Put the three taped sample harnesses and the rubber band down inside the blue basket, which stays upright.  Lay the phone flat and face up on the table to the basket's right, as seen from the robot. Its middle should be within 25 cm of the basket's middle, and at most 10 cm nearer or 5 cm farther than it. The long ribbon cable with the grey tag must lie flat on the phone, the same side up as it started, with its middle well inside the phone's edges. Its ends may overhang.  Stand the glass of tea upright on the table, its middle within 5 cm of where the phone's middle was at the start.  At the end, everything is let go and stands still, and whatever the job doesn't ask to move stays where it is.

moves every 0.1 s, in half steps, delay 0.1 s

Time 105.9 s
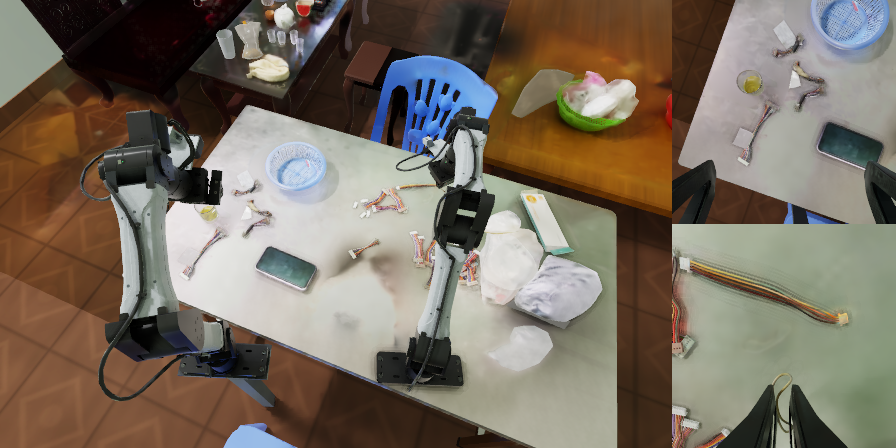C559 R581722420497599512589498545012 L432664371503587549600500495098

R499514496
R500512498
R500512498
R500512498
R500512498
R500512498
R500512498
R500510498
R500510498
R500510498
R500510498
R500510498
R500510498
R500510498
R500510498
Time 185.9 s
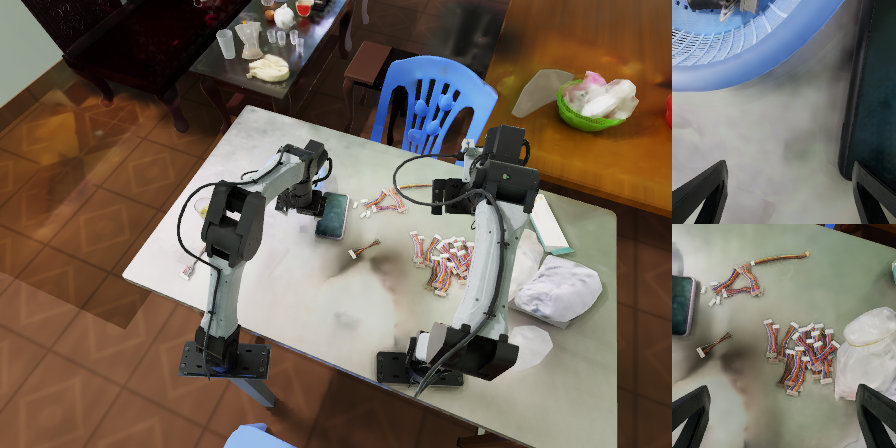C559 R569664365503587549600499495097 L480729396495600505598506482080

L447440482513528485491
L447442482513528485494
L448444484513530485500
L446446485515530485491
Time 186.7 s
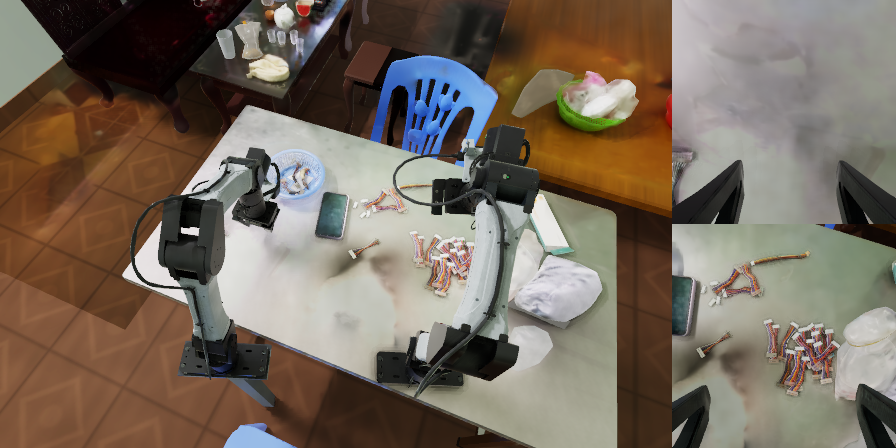C559 R569664365503587549600499495097 L452728386499600503595502470059

L447452491518530488500
L445452491518532488491
L445452491518532490490
L445454491518532490495
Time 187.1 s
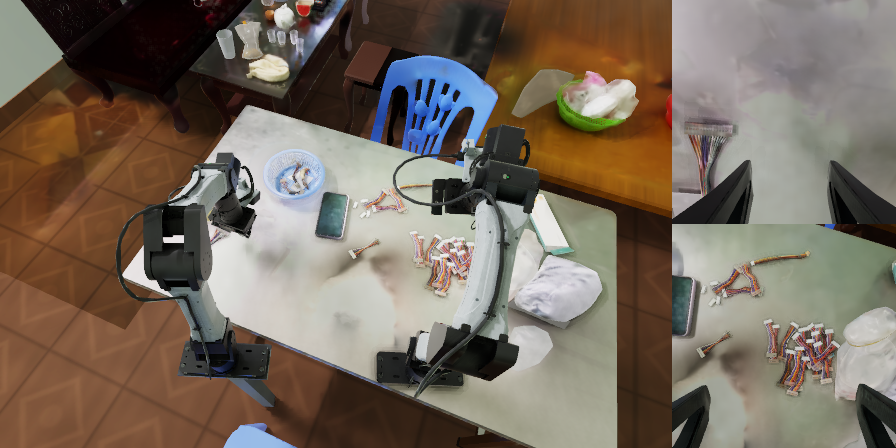C559 R569664365503587549600499495097 L438727381501600502593500464048

L445458489518532490491
L445458491518532490494
L450460494518532490500
L469458500519528492500
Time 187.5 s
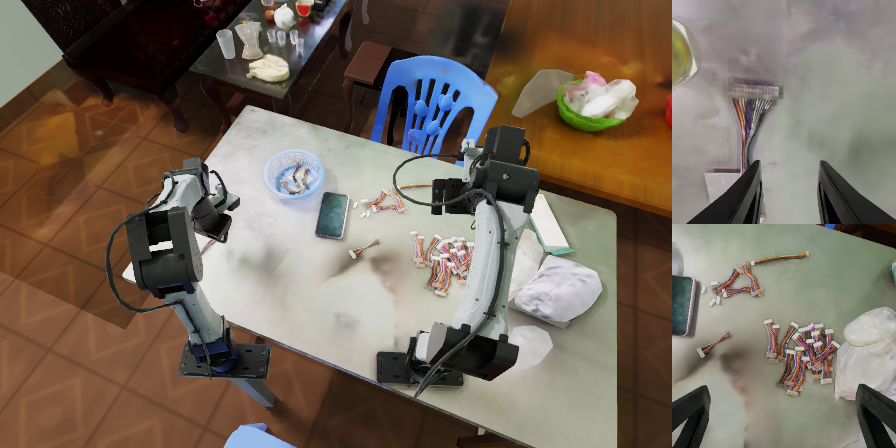C559 R569664365503587549600499495097 L425727377503600502591498458038

L483468506519526494493
L491474508519524494494
L491476508519522494500
L493476514521520494500
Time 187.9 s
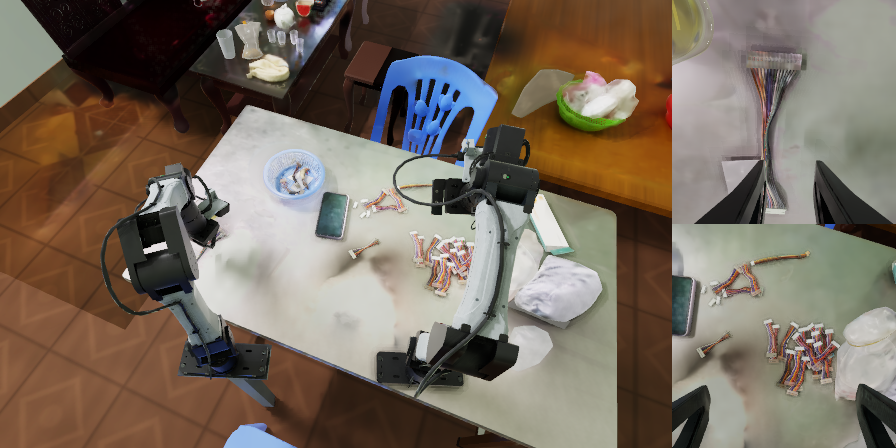C559 R569664365503587549600499495097 L419729374505600501588497453033

L497474517519518494500
L500474518519516494500
L502474518519514494500
L502476518517514494500
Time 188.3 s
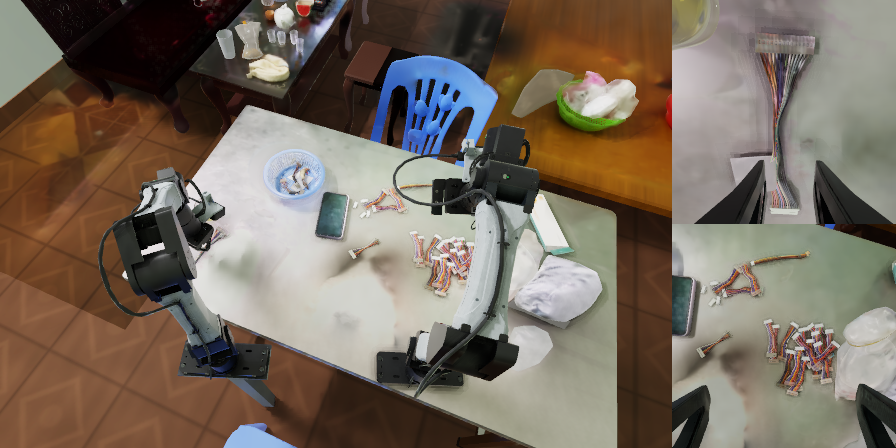C559 R569664365503587549600499495097 L415730373505600503586497449033

L502478518517514494500
L502476520517514494500
L508476519515512493500
L513474522515512493500
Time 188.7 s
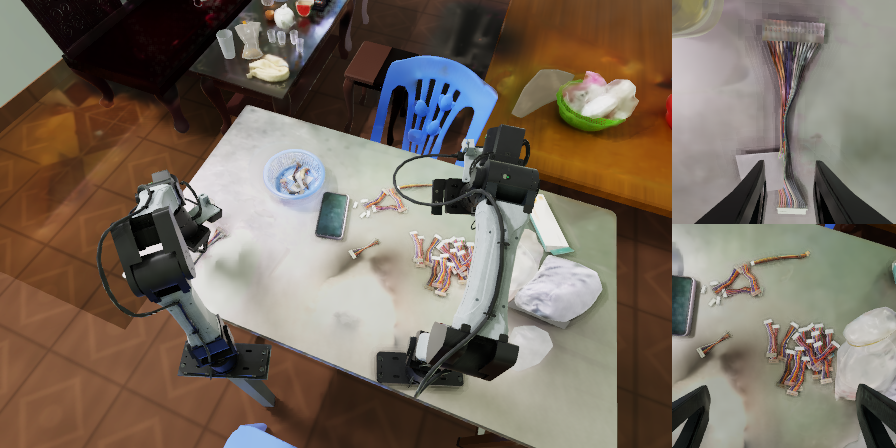C559 R569664365503587549600499495097 L413731372505600503585497448033

L515474521515510495500
L513474522515510495500
L513474522515508495500
L512474520513508495500
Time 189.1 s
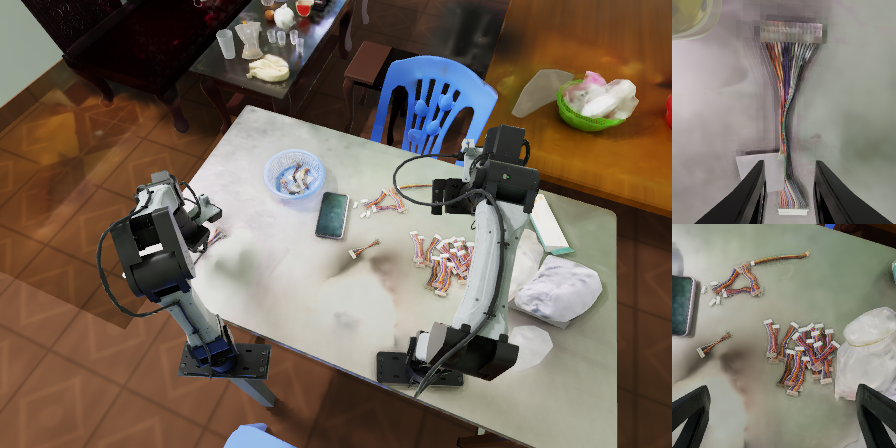C559 R569664365503587549600499495097 L414731372506600504584497447033

L508476519512506498500
L503478516510504500500
L499482513508502500500
L498486511
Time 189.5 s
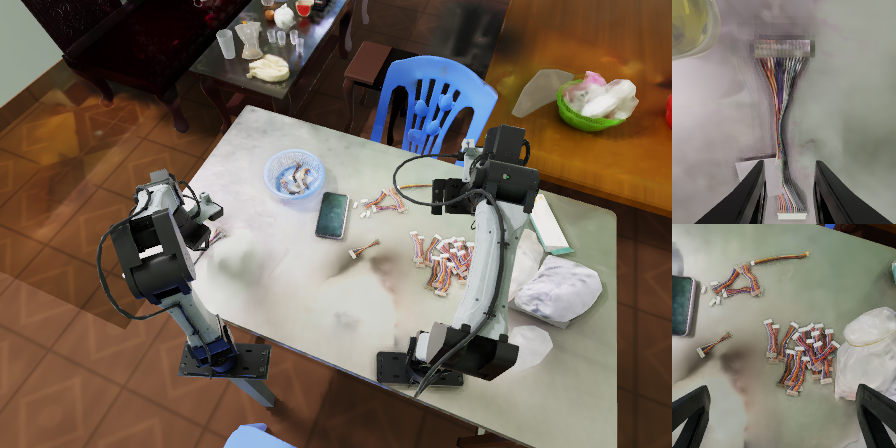C559 R569664365503587549600499495097 L415729374509599507583497444033

L498492509
L497494507
L496496503
hold
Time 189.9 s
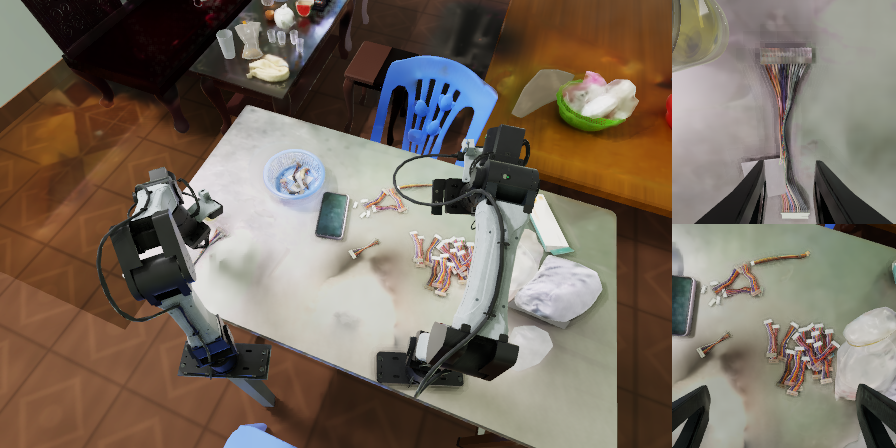C559 R569664365503587549600499495097 L415728375509599509583498444033

hold
hold
L499522506500496502500
L500544512500494502500
L502560502496492499500
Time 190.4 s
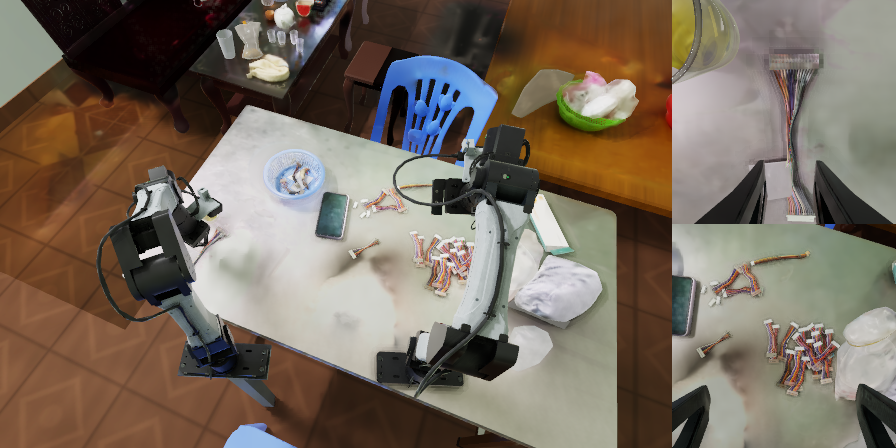C559 R569664365503587549600499495097 L414728377507599514583502444033

L508578480487490495500
L512578471482492493500
L512568469482494493500
L512552471485494495495
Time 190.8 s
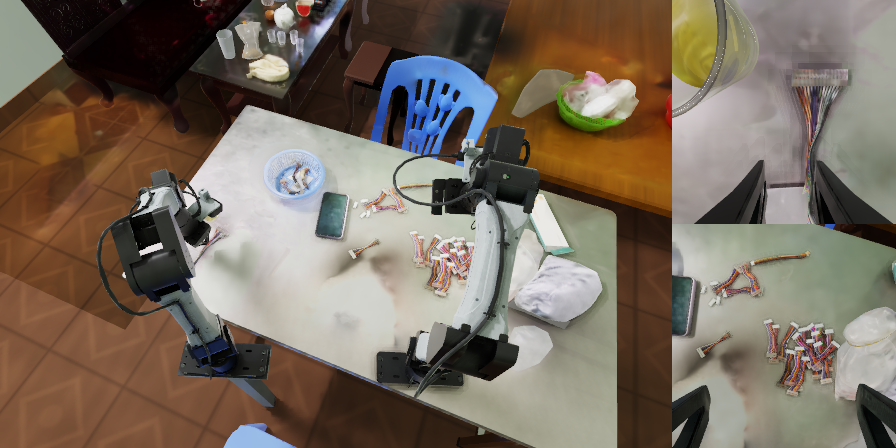C559 R569664365503587549600499495097 L413733380506598517584504446033

L513544473485496495495
L513540473485496495495
L511538473485496495500
L511538473485496495500
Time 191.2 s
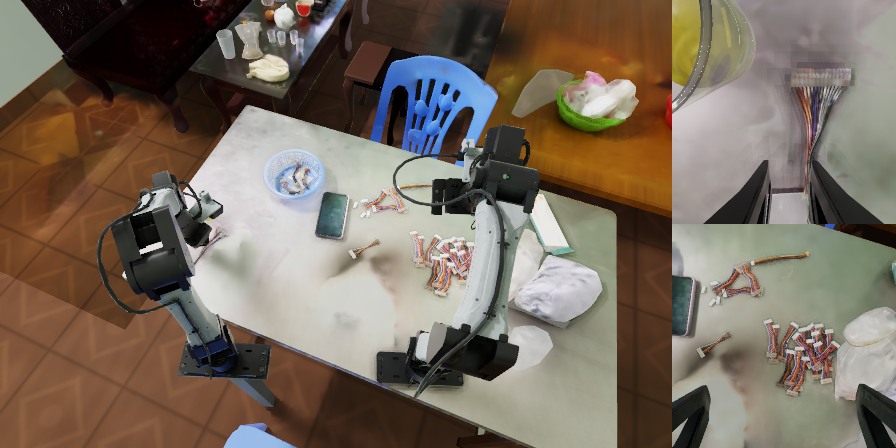C559 R569664365503587549600499495097 L413734380506598516584504446027

L511538473485496495500
L510532478487496497500
L505518487494498499500
L501506494496498501495
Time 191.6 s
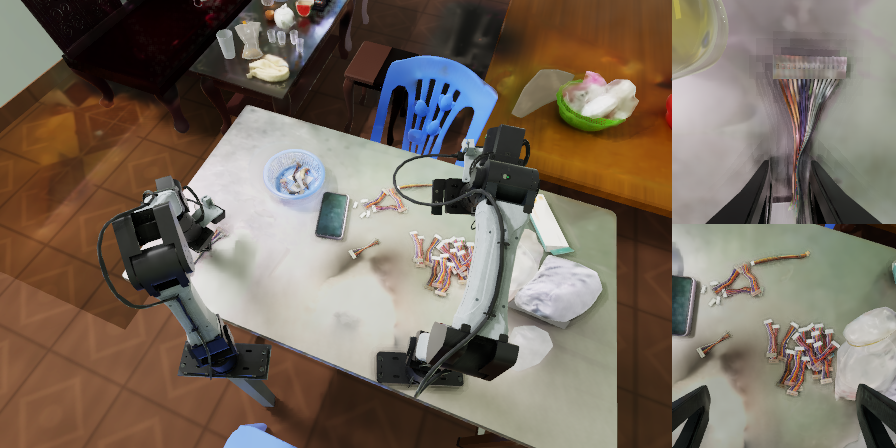C559 R569664365503587549600499495097 L415738377508599511585499447026

L500502498498498500495
L500502498498500500495
hold
hold
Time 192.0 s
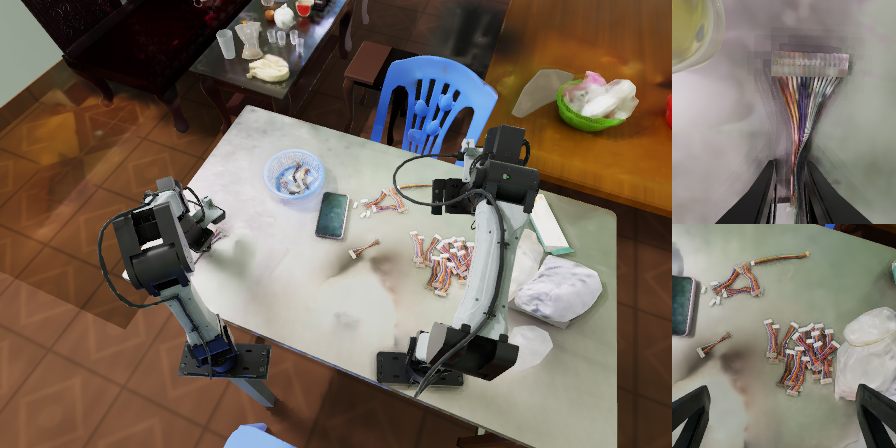C559 R569664365503587549600499495097 L414739377508599510585499448020

hold
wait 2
L500500500500500500495
L500500500500500500495
L502500500500500500493
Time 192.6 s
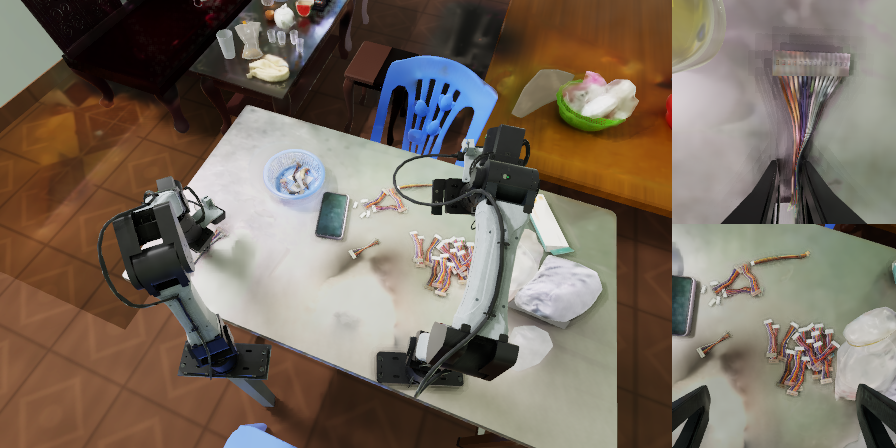C559 R569664365503587549600499495097 L414739377507599510585499448016

L502500500500500500494
L502500500500500500495
L502500500500500498495
L502500500502500498495
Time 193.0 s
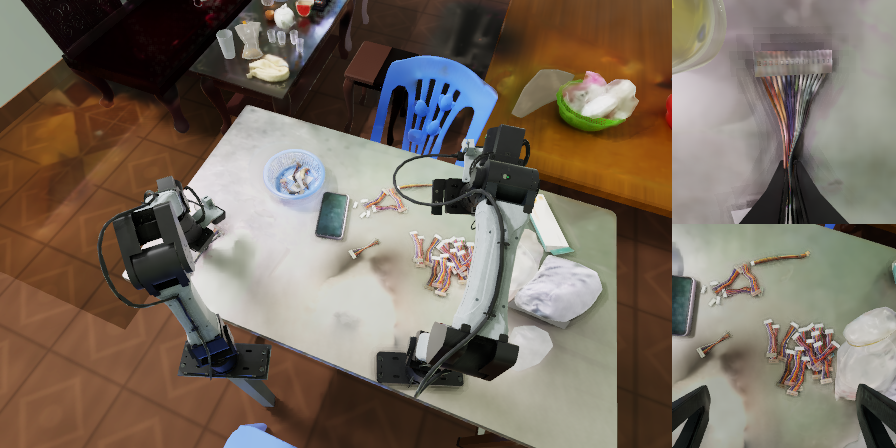C559 R569664365503587549600499495097 L414739377507599510585499448005

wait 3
L502502498500500498506
L502482498
L502462498
L498424502
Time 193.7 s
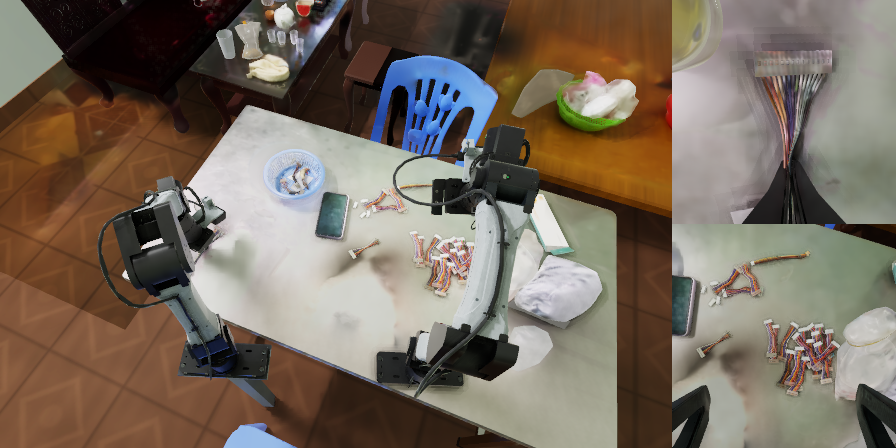C559 R569664365503587549600499495097 L415739375508599508585497448004

L491390518509500504500
L485398536520500508500
L483424538522500510500
L489454525516500507500
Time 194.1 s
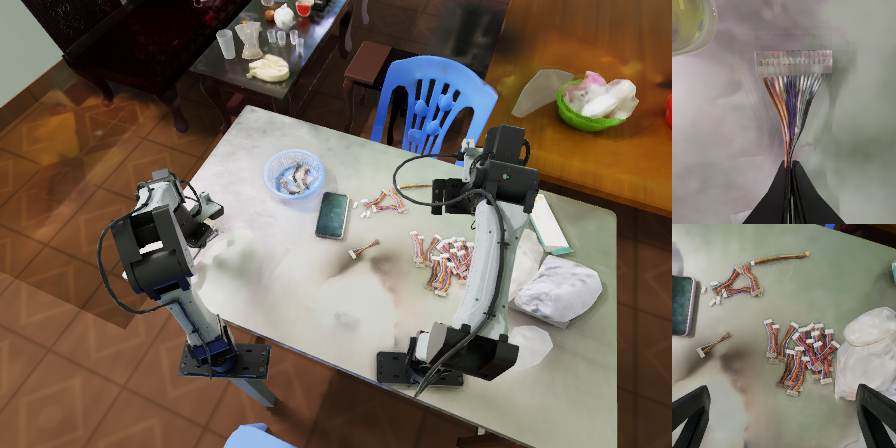C559 R569664365503587549600499495097 L416730374510599504585494448003

L492466520513500505500
L490466520513500505500
L490466520513500505500
L491468518511500506500
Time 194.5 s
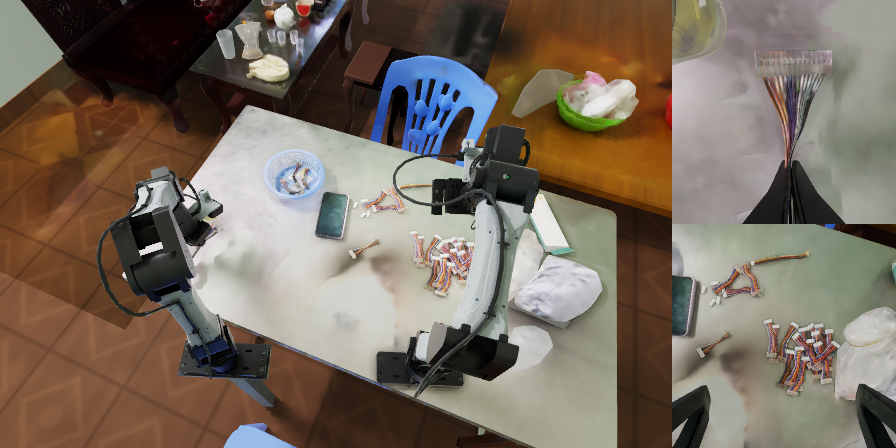C559 R569664365503587549600499495097 L415728375510599506585495448003

L493476514509500504500
L495488507
hold
hold
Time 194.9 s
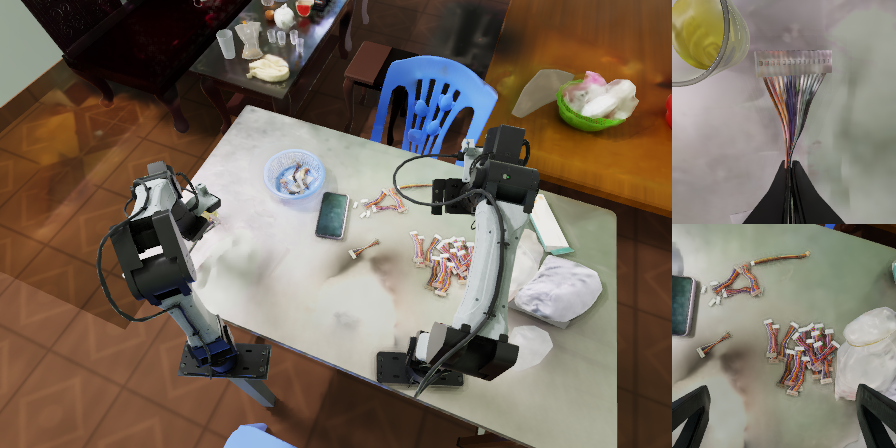C559 R569664365503587549600499495097 L414725377508599511585499448003

hold
L524484507500496500500
L550468516500492500500
L572468524500488500500
L576478529502482502500
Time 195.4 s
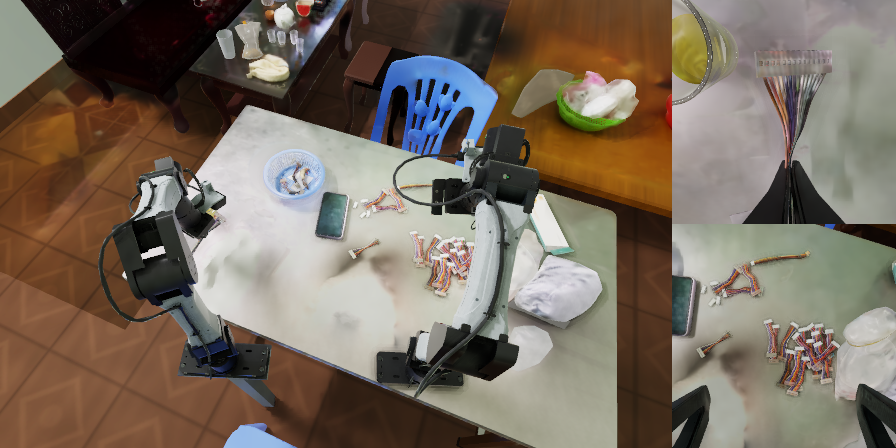C559 R569664365503587549600499495097 L420722378508599510585499447003

L577492525500478500500
L552500516498478500500
L552500516498478500500
L557502521496478503500
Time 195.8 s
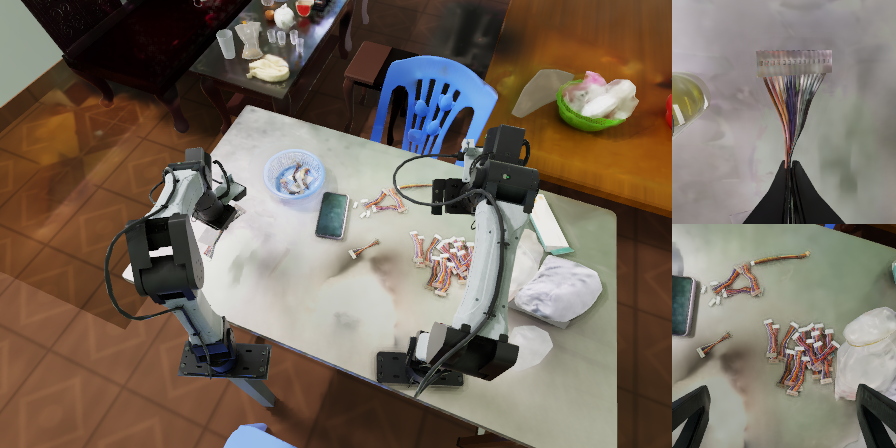C559 R569664365503587549600499495097 L433720382508599511587499451003

L573504526496480503500
L553510520496482501500
L552520516492480502500
L559522518492478502500
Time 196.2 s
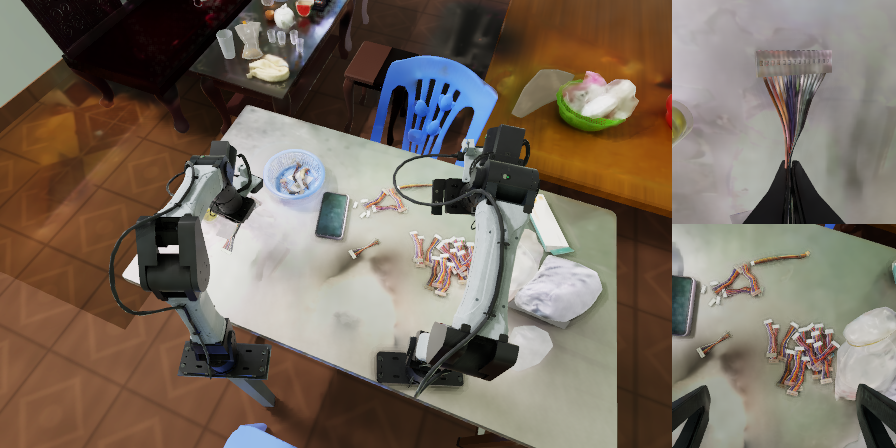C559 R569664365503587549600499495097 L444717386507599514590500456003

L572520524492478502500
L553522518492480502500
L551522518492480502500
L557524519493480504500
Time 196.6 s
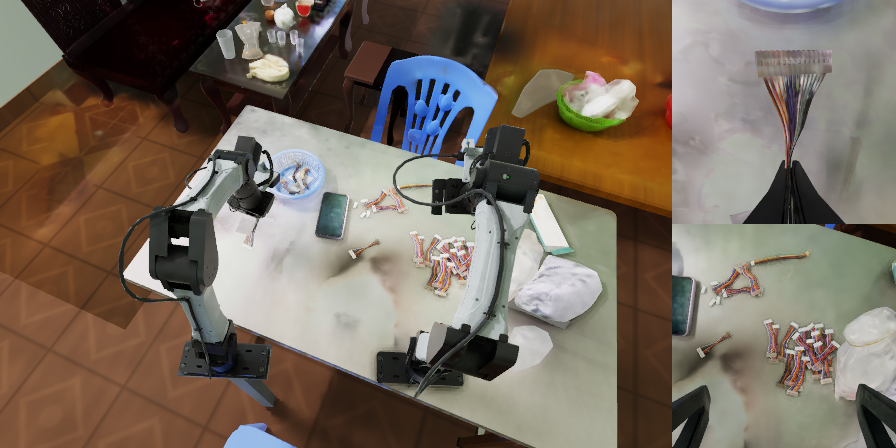C559 R569664365503587549600499495097 L456717390507599514592499462003

L572522524493480504500
L552524516491482504500
L550524516493480506500
L555524521493480506500
